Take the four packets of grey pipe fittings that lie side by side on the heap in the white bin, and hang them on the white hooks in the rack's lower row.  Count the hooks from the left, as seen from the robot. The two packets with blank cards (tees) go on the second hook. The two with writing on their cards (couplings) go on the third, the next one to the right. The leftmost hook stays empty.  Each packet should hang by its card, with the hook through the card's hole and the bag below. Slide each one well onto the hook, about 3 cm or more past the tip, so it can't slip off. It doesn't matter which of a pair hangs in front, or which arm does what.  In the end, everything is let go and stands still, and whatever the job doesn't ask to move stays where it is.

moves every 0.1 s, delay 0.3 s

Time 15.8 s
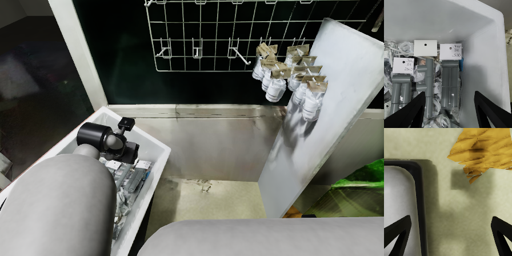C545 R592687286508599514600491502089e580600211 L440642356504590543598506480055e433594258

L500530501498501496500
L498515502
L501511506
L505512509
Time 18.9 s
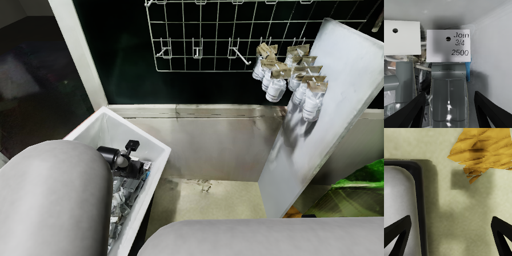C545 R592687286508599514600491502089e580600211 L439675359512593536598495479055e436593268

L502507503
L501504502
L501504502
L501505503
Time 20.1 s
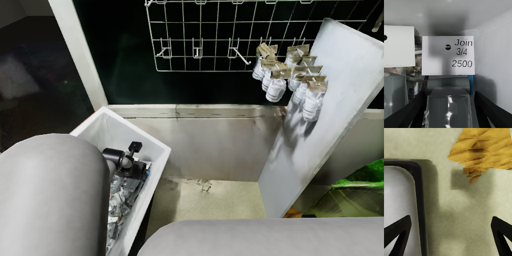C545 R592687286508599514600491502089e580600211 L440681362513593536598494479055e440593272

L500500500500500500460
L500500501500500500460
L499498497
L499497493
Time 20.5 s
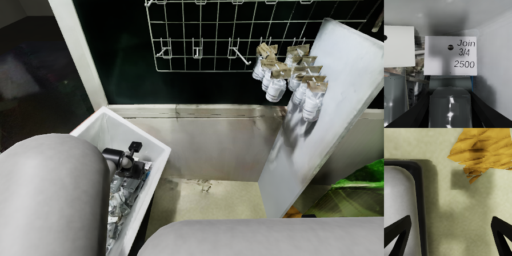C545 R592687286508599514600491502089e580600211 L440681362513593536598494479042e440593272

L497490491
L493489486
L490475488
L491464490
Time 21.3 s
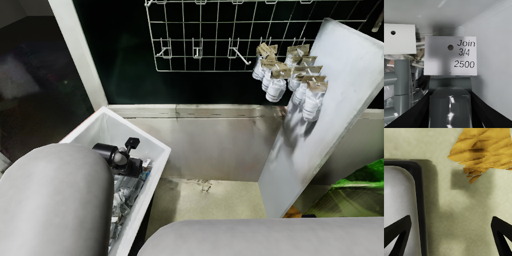C545 R592687286508599514600491502089e580600211 L441667358515592537597493478042e434593264

L523465515516498499490
L527462519518498498490
L526461520518498499490
L524461519518498499490
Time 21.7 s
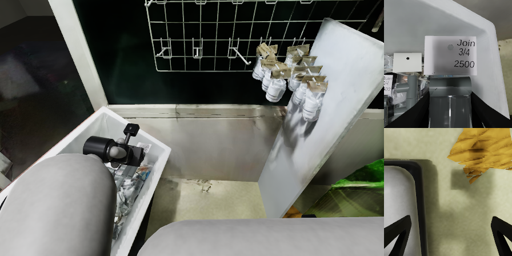C545 R592687286508599514600491502089e580600211 L447649363514584553597498478042e434595258

L524461519519498499490
L526462519518498499490
L526463518518498499490
L525460520518498499490e521511503
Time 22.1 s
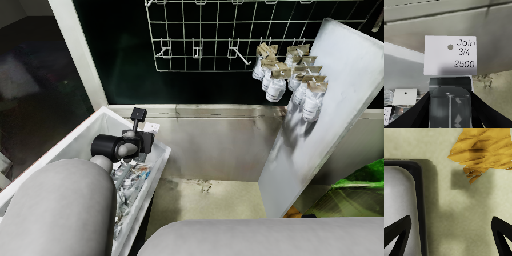C545 R592687286508599514600491502089e580600211 L457633372515566573598502479042e439599255

L514476512511499499490e516508502
L505492503503499499490
hold
L498500499
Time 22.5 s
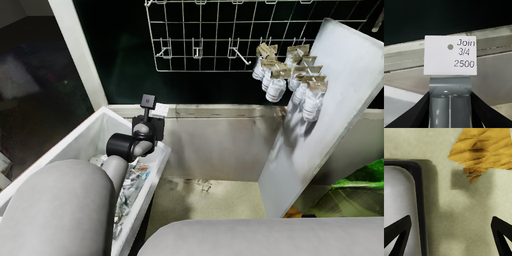C545 R592687286508599514600491502089e580600211 L468618379514547587598506481042e445603255

L498500500
L498500500
hold
B497496500
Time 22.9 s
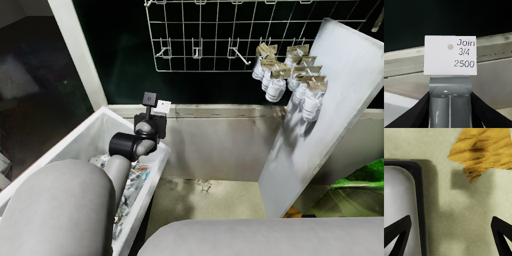C545 R592687286508599514600491502089e580600210 L469617379514546588598505481042e447603255

B493493500
B489490500
B486489500
B485488500
B485488500
B485488500
B486488500
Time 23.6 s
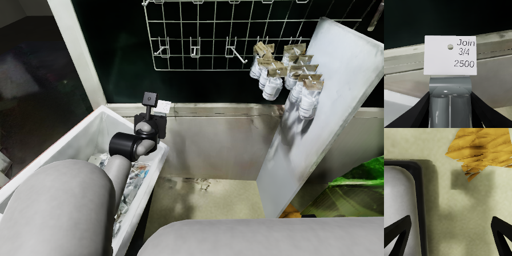C545 R592687286508599514600491502089e580600211 L469617379514546588598505481042e447603256

B486488500
B486488500
B485488500
B485488500
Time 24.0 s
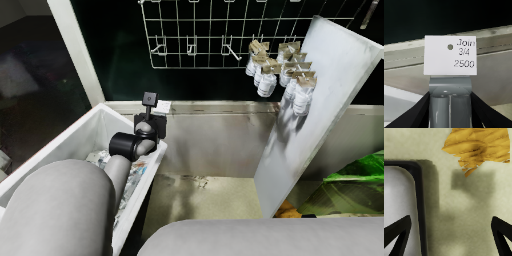C545 R592687286508599514600491502089e580600211 L468617379514546588598505482042e447603256

B485488500
B485488500
B485488500
B485488500
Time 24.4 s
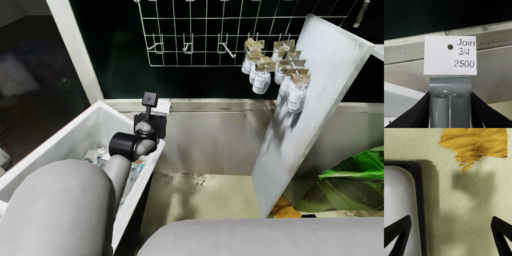C545 R592687286508599514600491502089e580600211 L468617379514546588598505482042e447603256

B485488500
B485488500
B485488500
B485488500
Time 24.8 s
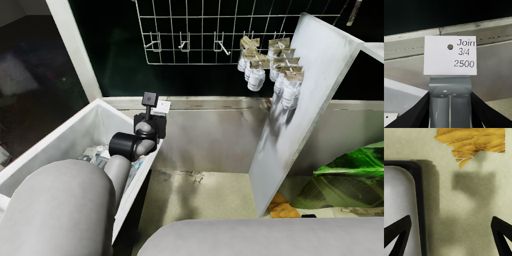C545 R592687286508599514600491502089e580600211 L468617379514546588598505482042e447603256

B486488500
B486488500
B486488500
B485488500
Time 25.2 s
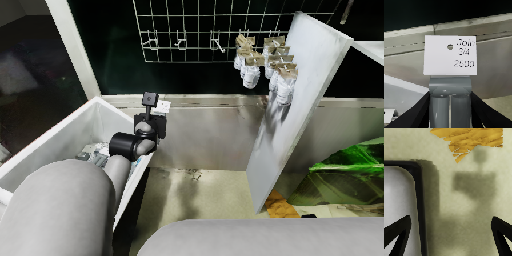C545 R592687286508599514600491502089e580600211 L468617379514546588598505482042e447603256

B485488500
B485488500
B485488500
B485488500
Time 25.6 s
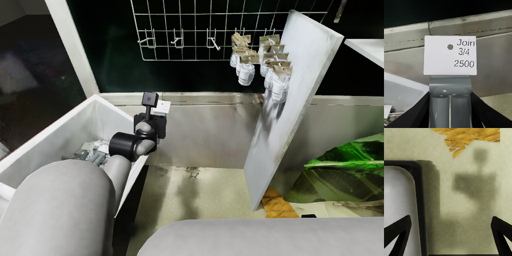C545 R592687286508599514600491502089e580600211 L468617379514546588598505482042e447603256

B485488500
B485488500
B485487500
B485487500
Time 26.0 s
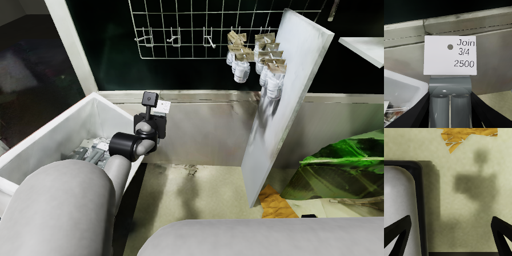C545 R592687286508599514600491502089e580600211 L468617379514546588598505482042e447603256

B486487500
B486488500
B486488500
B485488500
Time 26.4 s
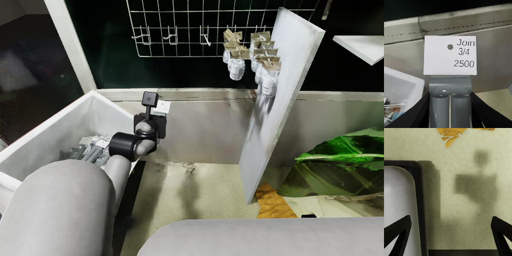C545 R592687286508599514600491502089e580600211 L468617379514546588598505482042e447603256

B485488500
B485488500
B485488500
B485488500
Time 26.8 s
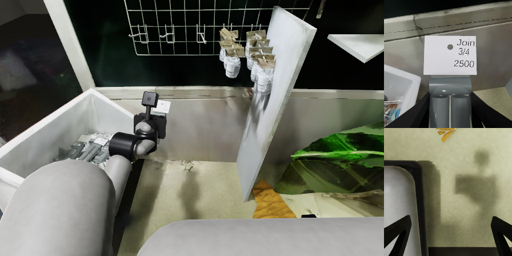C545 R592687286508599514600491502089e580600211 L468617379514546588598505482042e447603256

B485488500
B485488500
B485488500
B485488500
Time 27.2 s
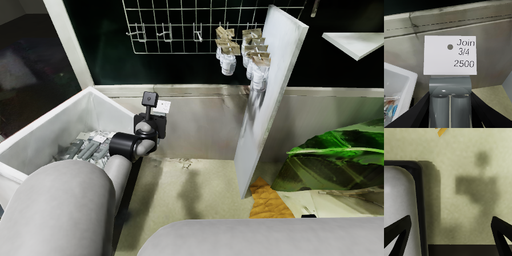C545 R592687286508599514600491502089e580600211 L468617379514546588598505482042e447603256

B485488500
B486488500
B486488500
B486488500
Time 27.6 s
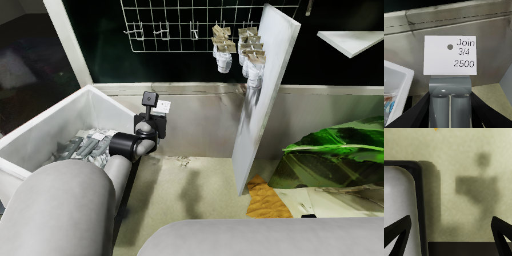C545 R592687286508599514600491502089e580600211 L468617379514546588598505482042e447603256

B485488500
B485488500
B489491500
B493494500
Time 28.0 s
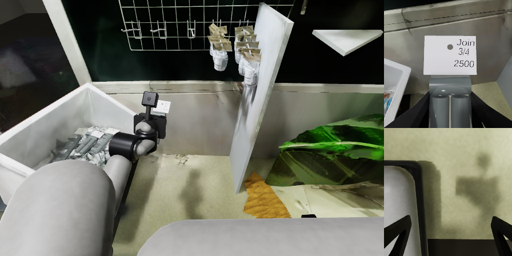C545 R592687286508599514600491502089e580600211 L468617379514546588598505482041e447603256

hold
hold
hold
hold
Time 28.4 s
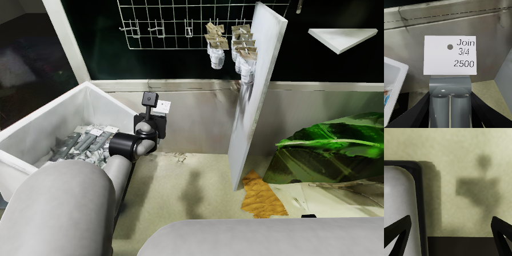C545 R592687286508599514600491502089e580600211 L468617379514546588598505482041e447603256

L503498502502500499490e503502500
L510492508504499498490e513505503
L520483514508499497490e526510508
L533472520511499495490e538512512
L538461525514499494490e548511517
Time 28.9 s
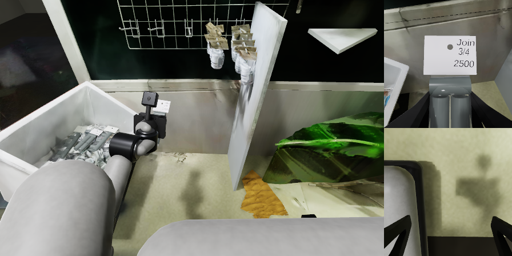C545 R592687286508599514600491502089e580600211 L468616380513544589598506483041e449604256

L541449528516499494490e554507521
L540438527517498494490e557502523
L538432524517498494490e556497524
L532431520516498495490e551492523
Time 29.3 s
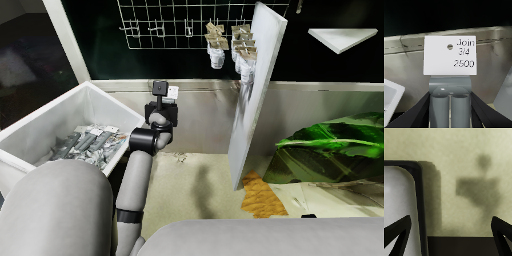C545 R592687286508599514600491502089e580600211 L479604388510529595599504488041e464608261

L524436515514498496490e543489520
L518448510511499497490e533489516
L512468506507500498490e520493510
L508488503e508497504
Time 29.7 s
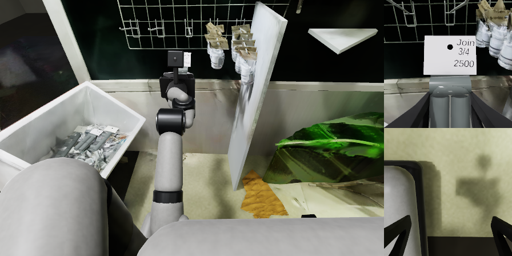C545 R592687286508599514600491502089e580600211 L491579396506506600600501494041e484607269

L506498501
L506500501
L506499501
L506499501
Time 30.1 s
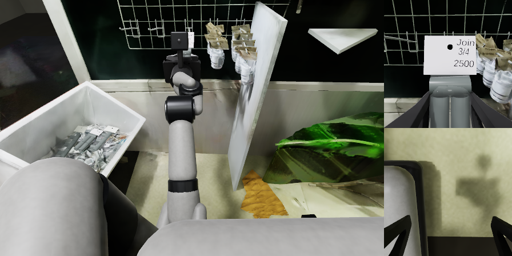C545 R592687286508599514600491502089e580600211 L493568398504498600600499496041e492605273

L505499500
L504499500
L503499500
hold
hold
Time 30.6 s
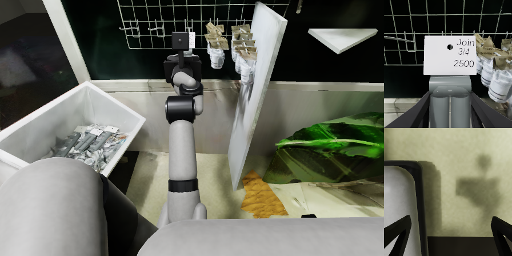C545 R592687286508599514600491502089e580600211 L494568399505498600600500495041e492605273

hold
hold
L501500503
L502500505
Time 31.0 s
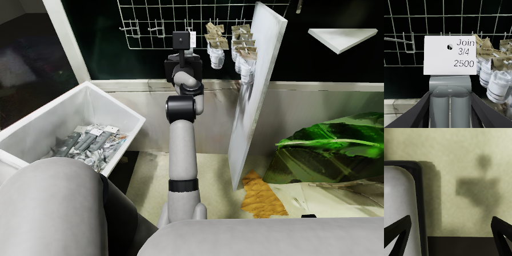C545 R592687286508599514600491502089e580600211 L494568399505498600600500495041e492604273

L502499506
L501499506
L500500506
L499500506
L498500506
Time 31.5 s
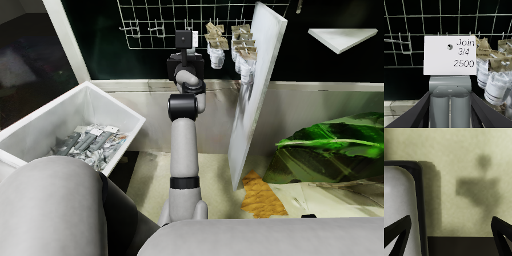C545 R592687286508599514600491502089e580600211 L496568400507498600600500493041e492604274

L498499506
L497500506
L495501505
L495501504
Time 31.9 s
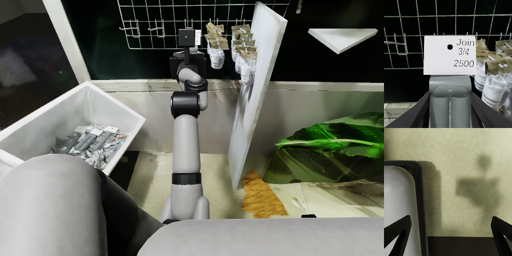C545 R592687286508599514600491502089e580600211 L498567403507498600600500493041e493603276

L495501503
L496501502
L495501502
L495501501
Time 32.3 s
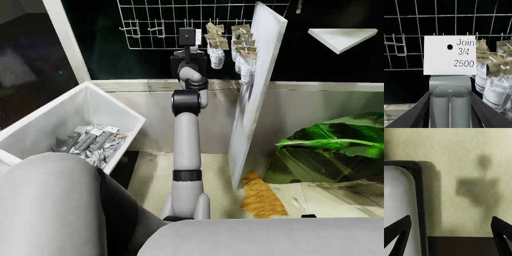C545 R592687286508599514600491502089e580600211 L499568404507498600600500493041e493602277

L495501501
L495501501
L495500501
L497500500
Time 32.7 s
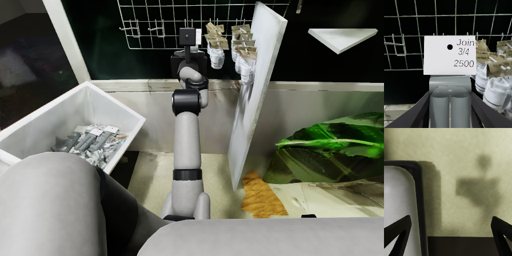C545 R592687286508599514600491502089e580600211 L499568405507498600600500493041e493602278

hold
hold
hold
hold
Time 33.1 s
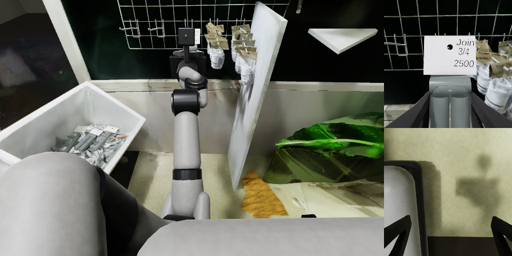C545 R592687286508599514600491502089e580600211 L498568405507498600600500493041e493602278

L499501501
L500502503
L500502504
L500501504
L500500504
L500500504
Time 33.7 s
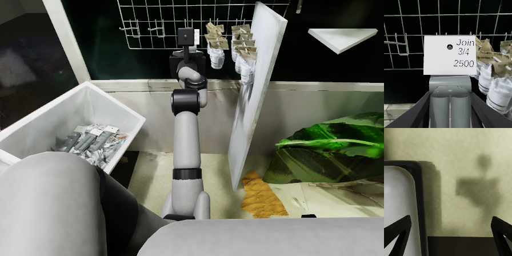C545 R592687286508599514600491502089e580600211 L497568405506498600600500494041e493602278

L500501504
L500500504
L500501503
L501501503
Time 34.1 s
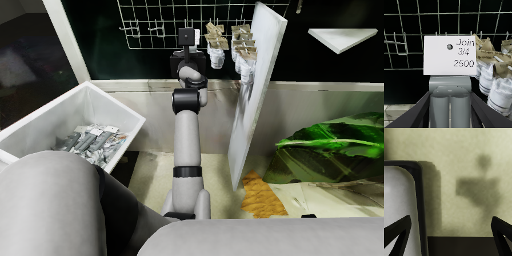C545 R592687286508599514600491502089e580600211 L497569407506498600600500494041e493601279

L500501503
L501501502
L500501502
L500502502
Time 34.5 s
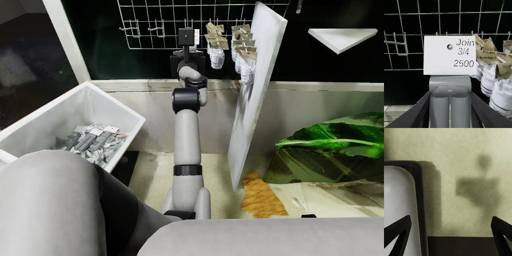C545 R592687286508599514600491502089e580600211 L497569408506498600600500494041e494601280

L500502502
L501501502
hold
hold
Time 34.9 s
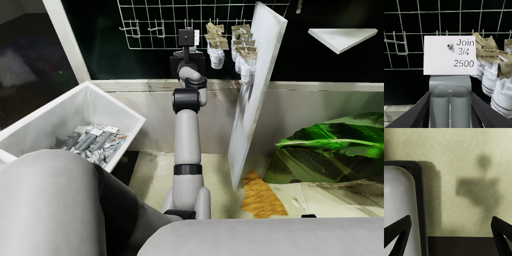C545 R592687286508599514600491502089e580600211 L497570409505498600600500495041e494601280

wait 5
L500503501
L500505503
L500507504
L501506504
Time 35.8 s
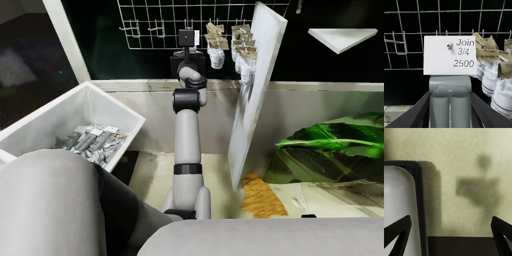C545 R592687286508599514600491502089e580600211 L497570409506498600600500494041e494600280

L501505505
L500506507501500500490
L500506508503500500490
L500505509504500500490
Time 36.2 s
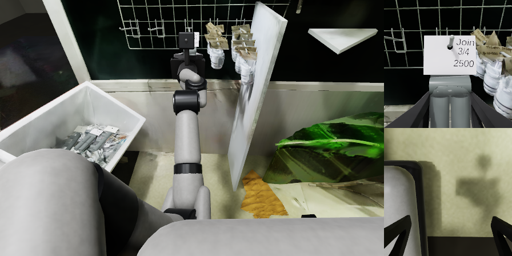C545 R592687286508599514600491502089e580600211 L497572411506497600600500494041e494600281

L500505510505500500490
L500504510506501500490
L500504514510501499490
L499504519515500499490
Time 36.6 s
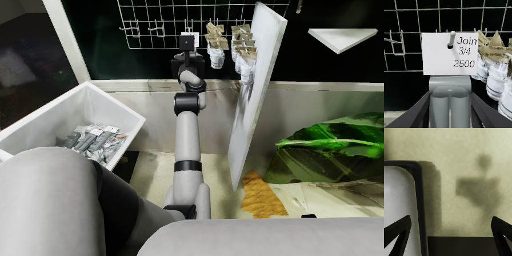C545 R592687286508599514600491502089e580600211 L497574414506492600600501494041e494599283

L500505520513500499490
L500505517508501499490
L500504514505500499490
L500503508
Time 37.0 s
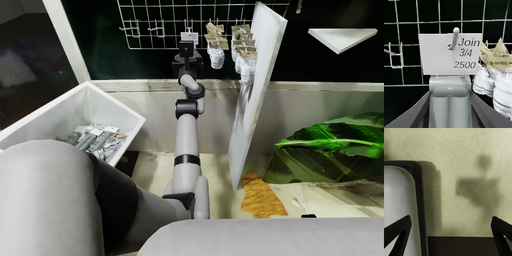C545 R592687286508599514600491502089e580600211 L497573421506474596600501494041e493596288

L500503506502500500490
L499503507
L499504508502500500490
L500503508
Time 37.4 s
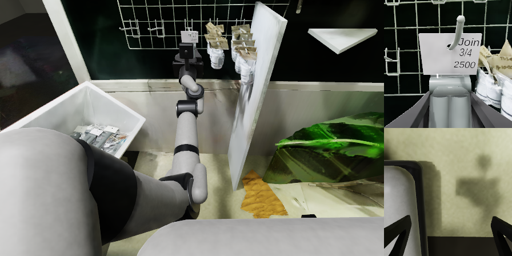C545 R592687286508599514600491502089e580600211 L497574425507466594600501493041e492590294

L500503507502500500490
L499503507502500500490
L499503504
L499503502
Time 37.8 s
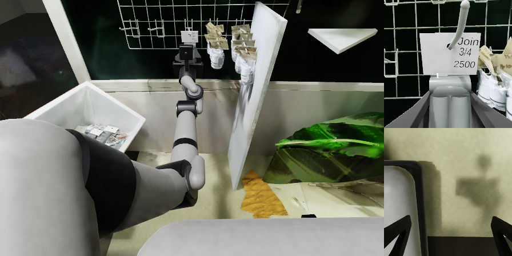C545 R592687286508599514600491502089e580600211 L497575428507463593600501493041e491586299

L499502500
L498503500
L498503500
L499503500
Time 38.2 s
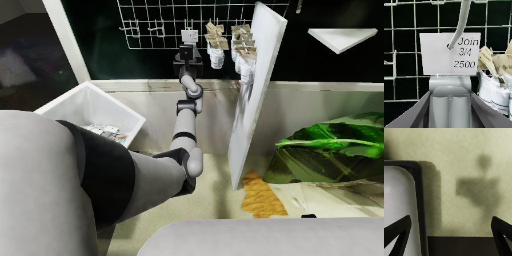C545 R592687286508599514600491502089e580600211 L497575430507461592600501492041e490582302

L499502500
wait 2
L500501500500499500516
L500500500500500500516
L500502500500500500514
hold
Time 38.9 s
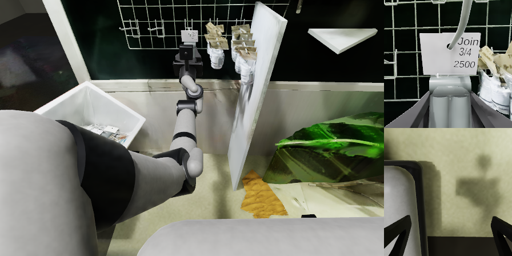C545 R592687286508599514600491502089e580600211 L497575430507461592600501493042e490582302

hold
L500498500
L500498500
L498501485499500500500
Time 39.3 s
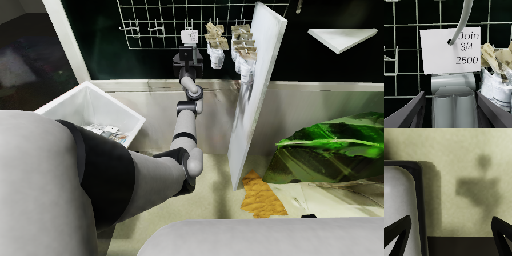C545 R592687286508599514600491502089e580600211 L496576430506462592600500493055e490582302

L495504470
L497514466497501500500
L489533473490500502500
L485530475488500503500
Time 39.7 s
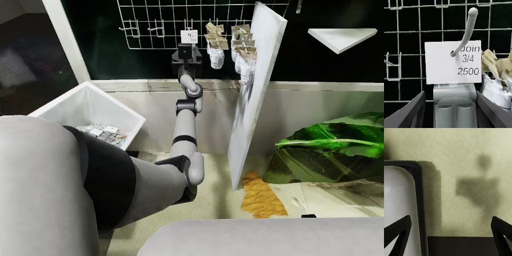C545 R592687286508599514600491502089e580600211 L496572426506460591600501494055e491586298

L483528481485501504500
L482531488482501505500
L480532489482500506500
L481531487483500506500
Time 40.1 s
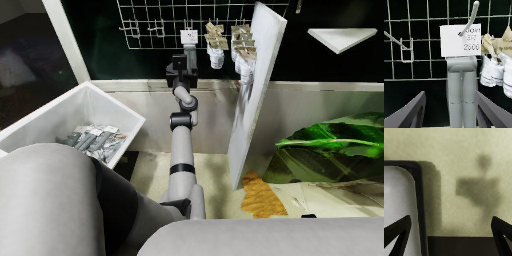C545 R592687286508599514600491502089e580600211 L490581416506472596600502495055e491599283

L489521491489501504500
L488520489489501503500
L483524486486500504500
L485521487489500504500
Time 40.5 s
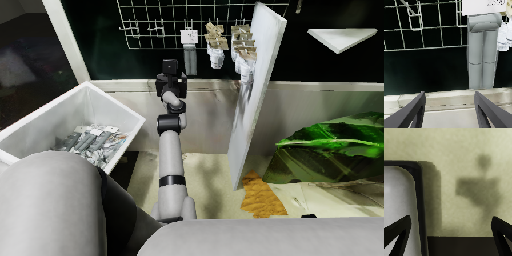C545 R592687286508599514600491502089e580600211 L482591411506496600600507494055e487604277

L484523486488500504500
L481525482485500504500
L481519484488500504500
L482520483489500504500
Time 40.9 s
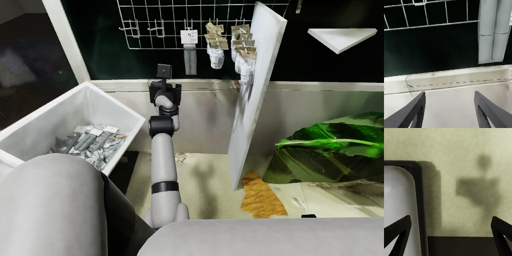C545 R592687286508599514600491502089e580600211 L477598407506512599599510493055e484606273

L481522479487500504500
L480521480488499504500
L480520479488500504500
L481520476486500504500
